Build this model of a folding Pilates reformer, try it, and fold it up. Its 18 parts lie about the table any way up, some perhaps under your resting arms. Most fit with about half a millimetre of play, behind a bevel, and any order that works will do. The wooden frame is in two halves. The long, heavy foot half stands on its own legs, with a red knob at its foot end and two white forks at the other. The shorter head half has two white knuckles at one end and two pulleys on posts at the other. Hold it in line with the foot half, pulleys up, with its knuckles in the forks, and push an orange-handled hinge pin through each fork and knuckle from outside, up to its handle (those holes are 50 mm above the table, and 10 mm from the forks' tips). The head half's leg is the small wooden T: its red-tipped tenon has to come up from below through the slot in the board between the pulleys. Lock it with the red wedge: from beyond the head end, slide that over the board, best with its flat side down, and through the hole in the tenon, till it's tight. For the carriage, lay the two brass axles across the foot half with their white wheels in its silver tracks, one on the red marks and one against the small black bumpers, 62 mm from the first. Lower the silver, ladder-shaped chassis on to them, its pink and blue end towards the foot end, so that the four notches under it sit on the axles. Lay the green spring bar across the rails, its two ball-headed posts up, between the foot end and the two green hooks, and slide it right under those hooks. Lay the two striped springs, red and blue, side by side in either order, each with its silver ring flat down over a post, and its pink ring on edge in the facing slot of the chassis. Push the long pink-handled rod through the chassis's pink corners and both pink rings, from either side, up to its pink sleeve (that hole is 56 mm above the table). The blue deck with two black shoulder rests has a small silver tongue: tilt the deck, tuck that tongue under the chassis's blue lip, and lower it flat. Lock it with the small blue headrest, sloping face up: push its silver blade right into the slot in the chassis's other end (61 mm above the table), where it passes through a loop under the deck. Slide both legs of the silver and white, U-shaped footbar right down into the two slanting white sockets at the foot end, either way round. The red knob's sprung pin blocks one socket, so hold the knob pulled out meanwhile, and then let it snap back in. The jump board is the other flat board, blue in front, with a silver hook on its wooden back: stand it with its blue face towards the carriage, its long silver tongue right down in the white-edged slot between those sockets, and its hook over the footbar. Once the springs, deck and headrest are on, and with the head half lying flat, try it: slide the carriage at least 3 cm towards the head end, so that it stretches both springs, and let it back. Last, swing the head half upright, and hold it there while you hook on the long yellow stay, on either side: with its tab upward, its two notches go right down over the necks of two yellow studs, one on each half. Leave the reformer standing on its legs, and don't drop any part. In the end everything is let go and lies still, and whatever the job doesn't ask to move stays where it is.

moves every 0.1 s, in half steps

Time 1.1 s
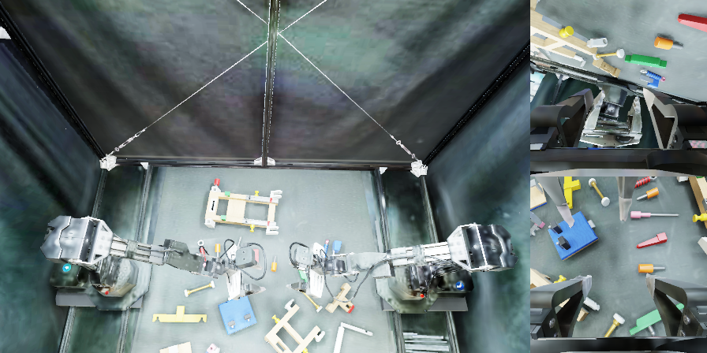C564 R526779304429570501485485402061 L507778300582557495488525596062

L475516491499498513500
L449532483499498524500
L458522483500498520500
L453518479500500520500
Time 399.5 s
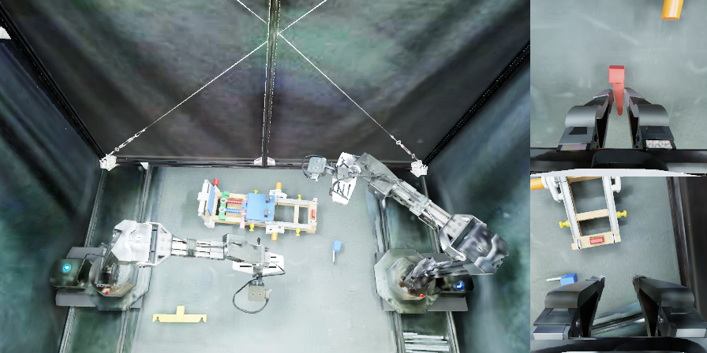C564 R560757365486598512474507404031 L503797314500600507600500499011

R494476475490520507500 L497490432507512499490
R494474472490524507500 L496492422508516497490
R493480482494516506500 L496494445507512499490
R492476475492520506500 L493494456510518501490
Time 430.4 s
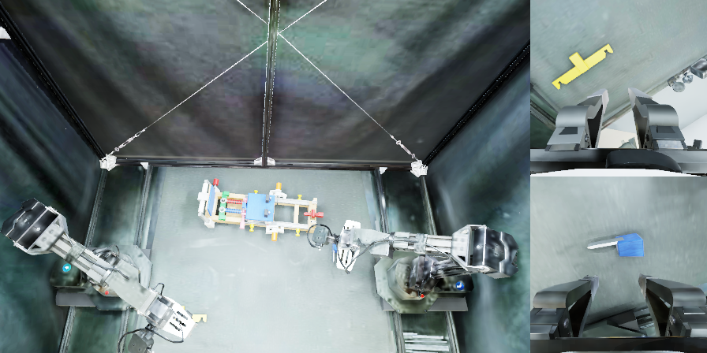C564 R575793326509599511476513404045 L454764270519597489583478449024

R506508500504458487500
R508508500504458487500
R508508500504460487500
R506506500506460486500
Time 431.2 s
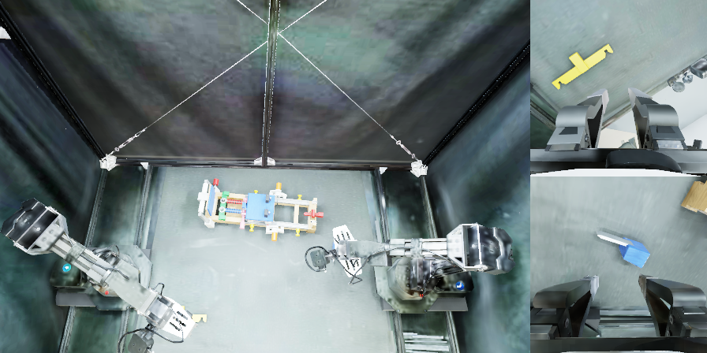C564 R575794327513596523530519406045 L454764270519597489583478449024

R504506501504460484500
R503506503504460484500
R504506501506460483500
R501504501507460484500
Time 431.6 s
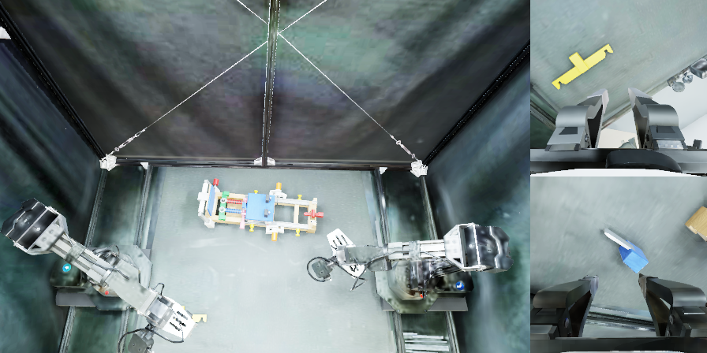C564 R574794327513595530554519418045 L454764270519597489583478449024

R501504501506458483500
R501504501506458483500
R501504501506460483500
R499504501506460483500
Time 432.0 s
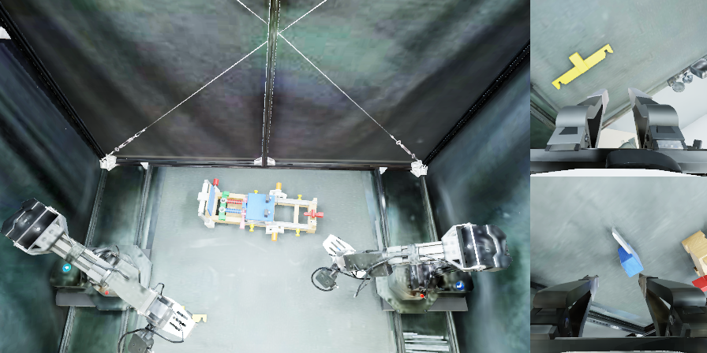C564 R573794327511592536575516436045 L454764270519597489583478449024

R499504501506460483500
R499504501507460482500
R496502501507460482500
R496502501507460482500
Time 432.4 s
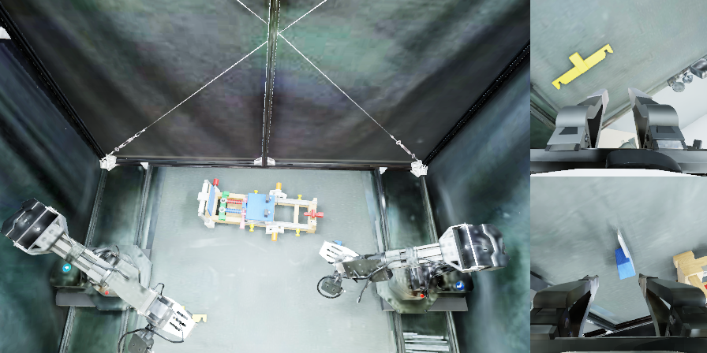C564 R571794327509590542590511458045 L454764270519597489583478449024

R497502500507462482500
R499506501508462480500
R494506503508460480500
R500512506506474486500
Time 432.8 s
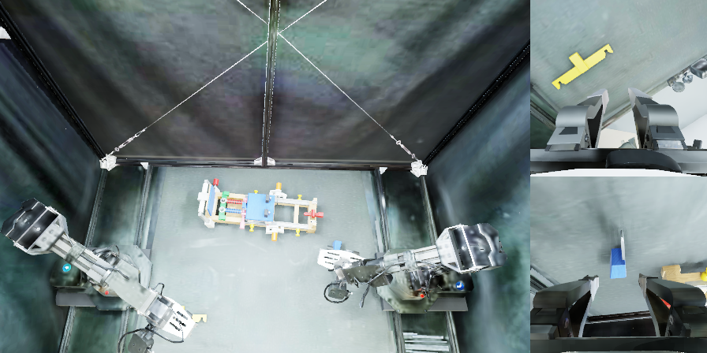C564 R569794327507587548598503481045 L454764270519597489583478449024

R506516508503488492500
R508520511501496496500
R508520511
R510520513501500496500
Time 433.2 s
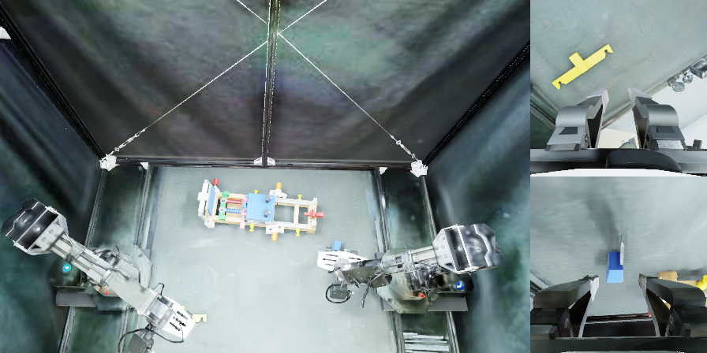C564 R569797328505587549599502486045 L454764270519597489583478449024

R510516513
R511510511
R513508510
R513506507501504496500
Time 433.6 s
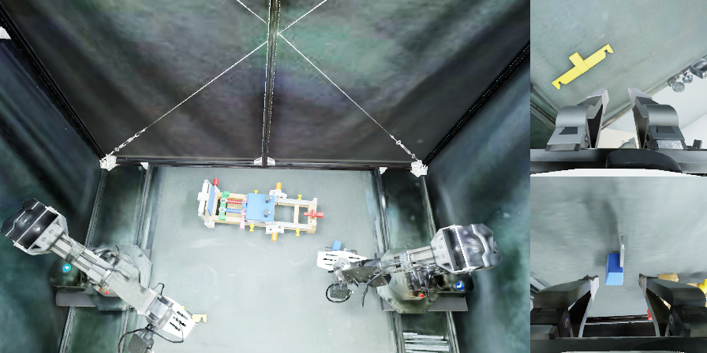C564 R569798328505587549599501487045 L454764270519597489583478449024

R510504507
R510504507
R510504507501504496500
R508504506
R507502504
hold
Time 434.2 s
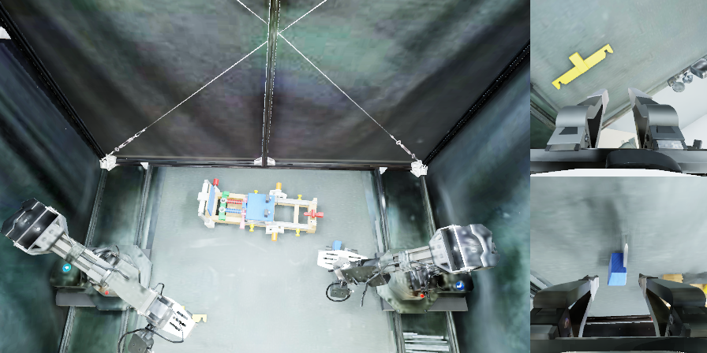C564 R570799329507587549599500486045 L454764270519597489583478449024

hold
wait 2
R500514508
R501530518
R503534520
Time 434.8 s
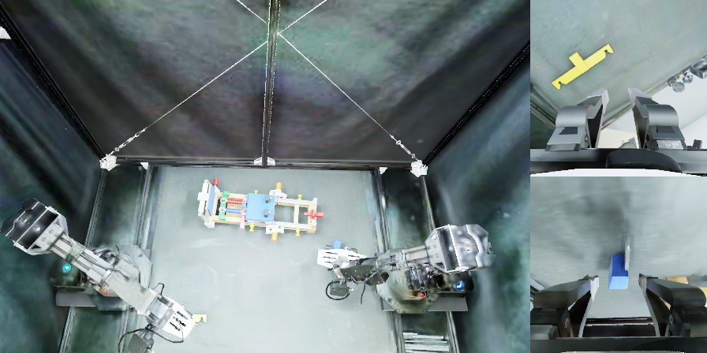C564 R570802331508586550599500486045 L454764270519597489583478449024

R501532518
R500522511
R501514507
R500506503
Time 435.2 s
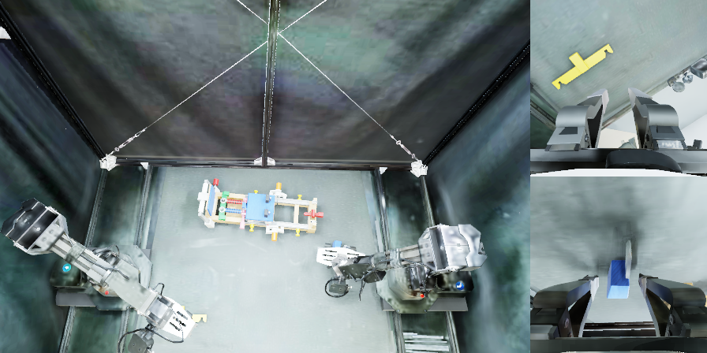C564 R571805333508586550599500486045 L454764270519597489583478449024

hold
hold
hold
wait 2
R499500499500500500465
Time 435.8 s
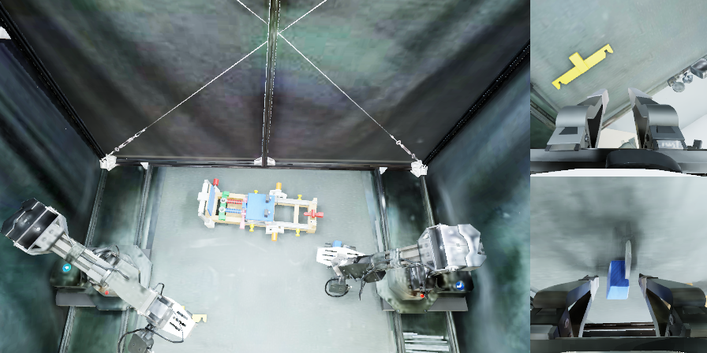C564 R570805333507586550599500486039 L454764270519597489583478449024

R499500499500500500465
R500500500500500500478
R499500499500500500488
R501500499500500500488
R500500500500500500488
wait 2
R500492500
R500484500
